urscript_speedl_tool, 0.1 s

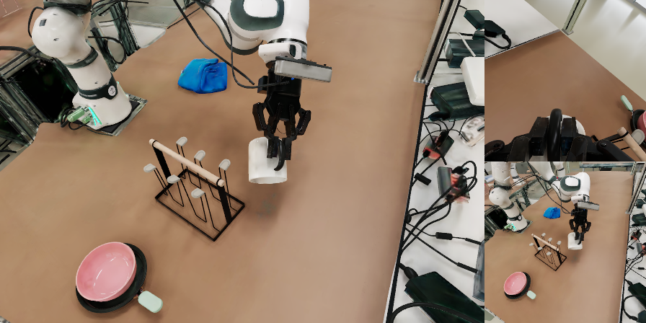R 25 533 479, -16 65 -75, -89 -42 -17, 14. Camera 739, -8 75 65, 99 11 0

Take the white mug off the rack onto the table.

speedl(in_tool([-0.024, -0.031, 0.078, -0.30, 0.31, 0.62]), a=5)
rq_move(253)
